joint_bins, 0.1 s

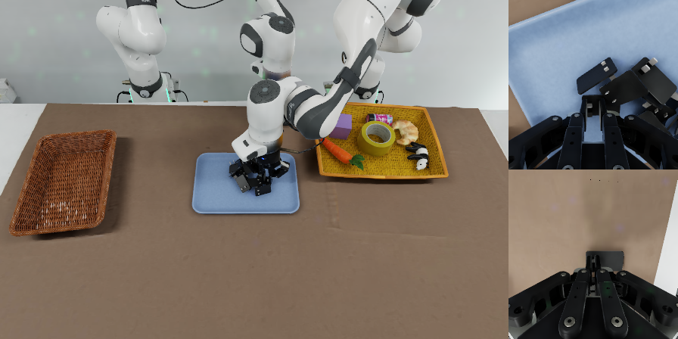R joints -33 -33 98 -132 40 131 131, 210 54 24, 8 -1 -100, -100 2 -8, 6. L joints -19 23 -32 -111 20 128 -38, 458 25 23, 0 7 -100, -29 -95 -7, 18. Camera 1033 -45 868, -58 3 -81, 2 100 2

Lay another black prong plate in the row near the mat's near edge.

128 128 128 128 128 128 128 0 128 128 128 128 128 128 128 50
